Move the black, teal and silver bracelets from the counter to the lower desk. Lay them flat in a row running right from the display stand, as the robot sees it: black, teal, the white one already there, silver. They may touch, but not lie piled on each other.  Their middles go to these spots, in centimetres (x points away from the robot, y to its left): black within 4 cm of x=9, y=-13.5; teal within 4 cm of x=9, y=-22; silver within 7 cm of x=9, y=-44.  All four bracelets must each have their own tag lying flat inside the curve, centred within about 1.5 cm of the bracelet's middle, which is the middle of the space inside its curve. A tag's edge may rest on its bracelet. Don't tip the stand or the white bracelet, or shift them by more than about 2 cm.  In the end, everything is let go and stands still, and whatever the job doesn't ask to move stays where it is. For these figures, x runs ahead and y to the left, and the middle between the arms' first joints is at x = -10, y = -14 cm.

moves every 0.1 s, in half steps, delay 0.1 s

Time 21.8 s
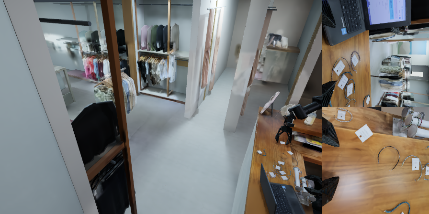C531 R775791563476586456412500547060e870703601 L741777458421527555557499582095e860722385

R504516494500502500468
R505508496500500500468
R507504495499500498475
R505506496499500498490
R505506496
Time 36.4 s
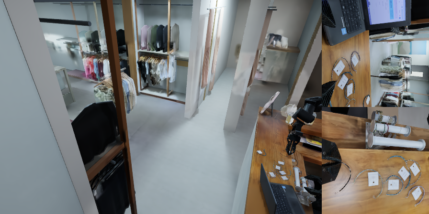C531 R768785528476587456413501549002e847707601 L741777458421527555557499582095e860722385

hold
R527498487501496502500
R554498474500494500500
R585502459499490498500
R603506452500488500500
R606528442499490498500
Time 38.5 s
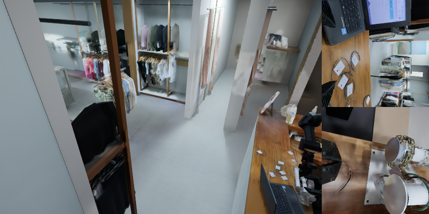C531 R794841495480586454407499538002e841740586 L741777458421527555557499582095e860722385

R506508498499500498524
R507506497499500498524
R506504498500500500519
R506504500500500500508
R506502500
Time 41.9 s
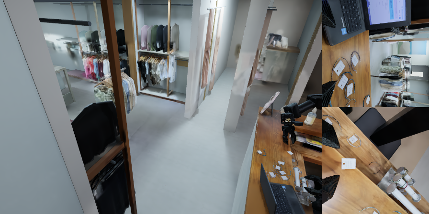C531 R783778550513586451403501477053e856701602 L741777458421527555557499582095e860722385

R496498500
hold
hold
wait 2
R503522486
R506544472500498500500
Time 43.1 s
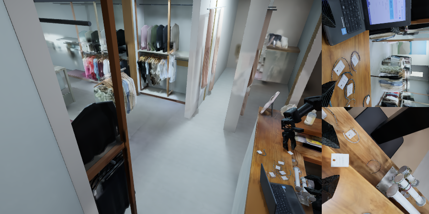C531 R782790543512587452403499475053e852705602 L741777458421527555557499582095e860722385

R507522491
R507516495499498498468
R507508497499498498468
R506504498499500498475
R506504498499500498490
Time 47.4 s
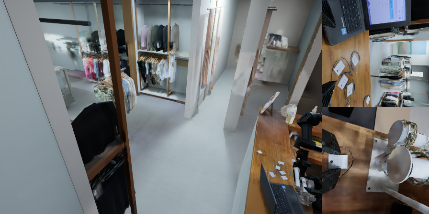C531 R787840499482586452406500535028e838737587 L741777458421527555557499582095e860722385

R503508497502498499514
R504506499502498499508
R504504499500500500505
hold
hold
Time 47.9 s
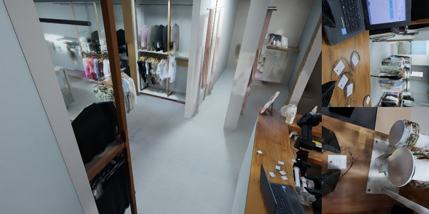C531 R787841499482586452406500535035e838738587 L741777458421527555557499582095e860722385

R503504501
hold
hold
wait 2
R501474502
R501448504
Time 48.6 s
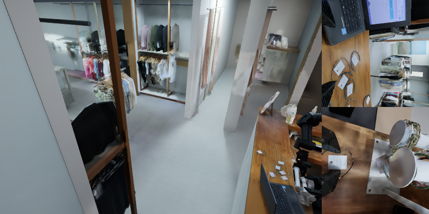C531 R789840499483587453406501535035e839736588 L741777458421527555557499582095e860722385

R500414517499502503500
R502398532499504503500
R506388541501506502500
R506382543501506504500
R506378543501506504500
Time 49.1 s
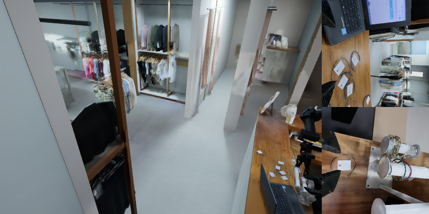C531 R792816505482586453407502538035e847725595 L741777458421527555557499582095e860722385

R507380545501506504500
R495380547502506506500
R487382553501506504500
R453394560502506506500
R427408566502508506500
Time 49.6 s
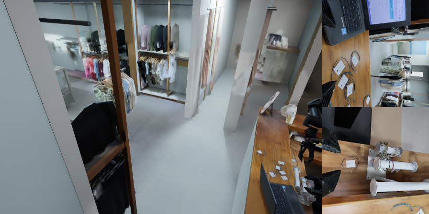C531 R792788516481586453409502542035e855710601 L741777458421527555557499582095e860722385

R400438562502508506500
R384462560502508506500
R382478550
R381484546501504502500
R382490543501506502495
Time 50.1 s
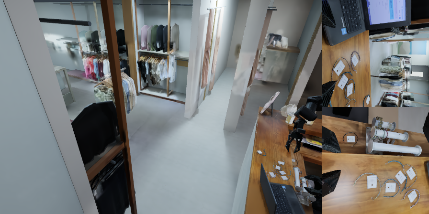C531 R766779531477586455412501548035e846705601 L741777458421527555557499582095e860722385

R383492541501504502495
R385492540500504500495
R383490541500504500500
R396490536501504502500
R411492531
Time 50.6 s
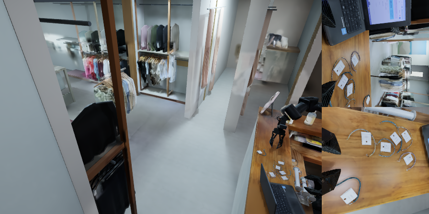C531 R737778542474586457414500551030e831705597 L741777458421527555557499582095e860722385

R452494515
R484494502
R499496496
R499496498
R499496498
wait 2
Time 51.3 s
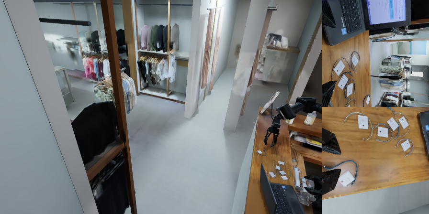C531 R731777544474586457414500551030e824706594 L741777458421527555557499582095e860722385

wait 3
R492522486500502500500
R487544473
R489560463
R488564464499502498500
R492550475
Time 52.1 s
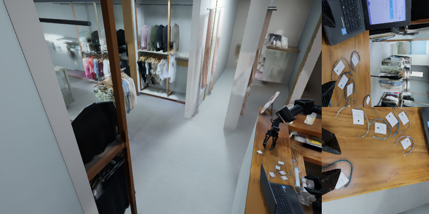C531 R727786538472586457415499553030e821709592 L741777458421527555557499582095e860722385

R498534484
R498524494
R499522496
R501516497499500498470
R502508499499500498470
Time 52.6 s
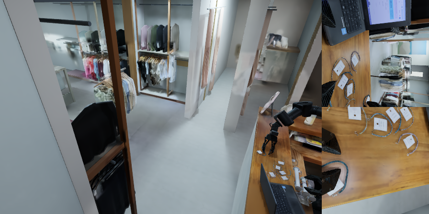C531 R727792536473586457415500553022e819713590 L741777458421527555557499582095e860722385

R500504500500500500479
hold
hold
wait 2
R497488497
R493472494
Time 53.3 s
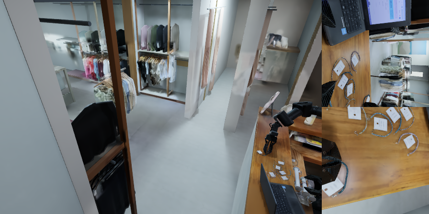C531 R727792536473586457415500553003e818712590 L741777458421527555557499582095e860722385

R487458490
R482448488
R487464490
R493482494
R499494498
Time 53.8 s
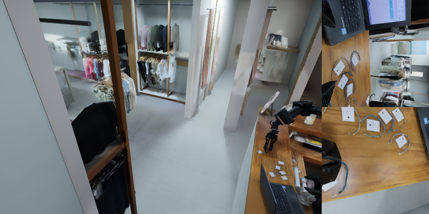C531 R725785534473586457415500553003e816710589 L741777458421527555557499582095e860722385

R499494498
R499494498
R497496499
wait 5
R530498494
R562498488500496500498
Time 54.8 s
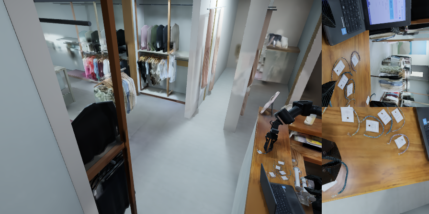C531 R726784533473586457415500553003e819710591 L741777458421527555557499582095e860722385

R599500479500494500498
R620502477500494500498
R630500475499492498498
R630500475499492498498
R630500475500492500498
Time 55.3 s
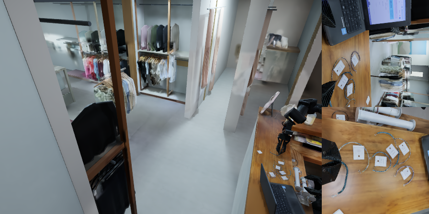C531 R754783527476586455412500547003e835709598 L741777458421527555557499582095e860722385

R630500475502494499498
R630500475501494497498
R630500474499492498498
R630510474499492498498
R631522471499494498498
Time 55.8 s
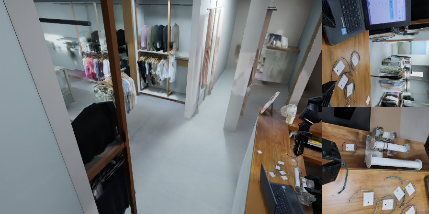C531 R786782520479586454409499541003e855707601 L741777458421527555557499582095e860722385

R612558472499496498498
R595588473499496496498
R569616472497496493498
R542628475497498493498
R523634478497500493498
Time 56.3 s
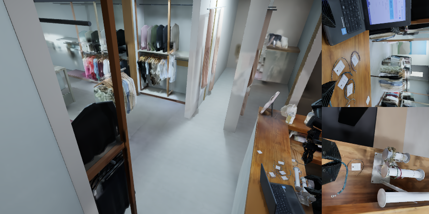C531 R802804515479586454407497538003e866713599 L741777458421527555557499582095e860722385

R517632478498500494498
R511630480
R511626480
R511598485
R510572487
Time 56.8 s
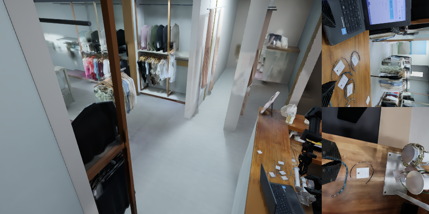C531 R802834512480586453407499538003e859727595 L741777458421527555557499582095e860722385

R507546491
R506532493
R507518495
R507512495
R507506495499500498522
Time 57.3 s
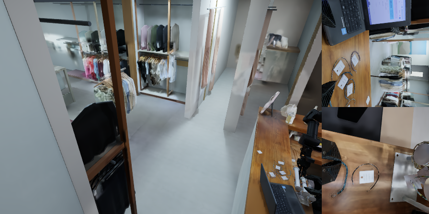C531 R802841511480586453407499538003e856732593 L741777458421527555557499582095e860722385

R506504498499500498522
R506502498500500500518
R506502498500500500508
R506502498
R506502498
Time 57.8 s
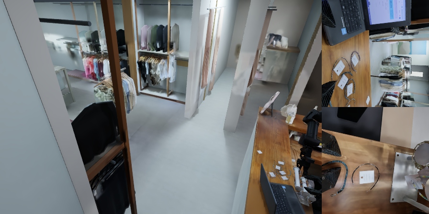C531 R802841511480586453407499538023e856732593 L741777458421527555557499582095e860722385

R504500499
hold
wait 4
R500474500
R499448503
R487414510500508500500
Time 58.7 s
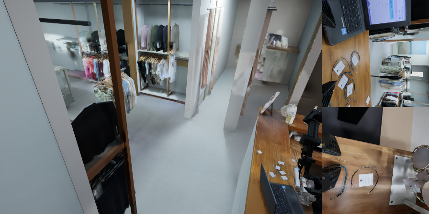C531 R804837510482586453407501538024e858729594 L741777458421527555557499582095e860722385

R479394517501514502500
R473380519500514504500
R475376523501514504500
R467374526502516506500
R462372524502518506500
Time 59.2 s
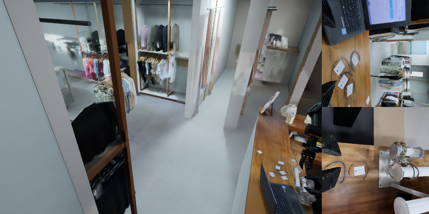C531 R801808513477586455413503550024e862718598 L741777458421527555557499582095e860722385

R444382533502522506500
R425388539503526507500
R404408550505532507509
R385424551503536507509
R374448551502538506512
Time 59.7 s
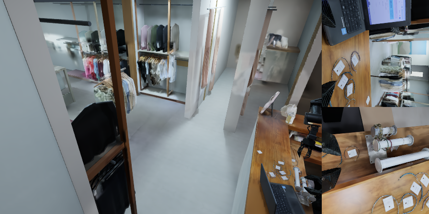C531 R785784522466587464430502571029e857711600 L741777458421527555557499582095e860722385

R374466551501538504508
R374480546501538502511
R374486546501538502509
R377490543499536503512
R380490544499536503509
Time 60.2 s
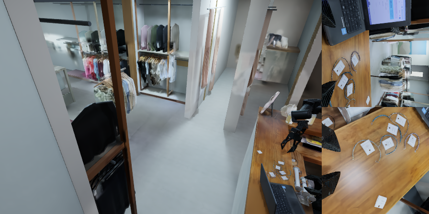C531 R754780535454586479458500591044e840711598 L741777458421527555557499582095e860722385

R382490543500538500511
R380490544500538500508
R392490537501532502510
R407490531501528502507
R450494514500514500505
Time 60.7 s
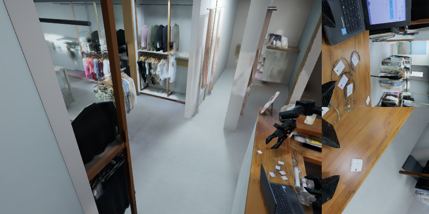C531 R727778546450586495489500599058e825712594 L741777458421527555557499582095e860722385

R484494502
R497496499
R496496501
R498498501
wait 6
R486522497
R472544494
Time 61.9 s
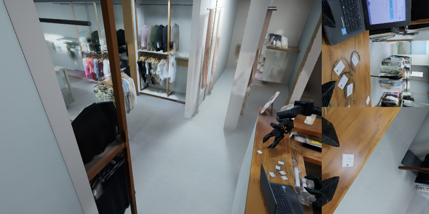C531 R723779546449586495490499600060e821712591 L741777458421527555557499582095e860722385

R470558490
R472562490499498498500
R482548492
R493532494
R497522497
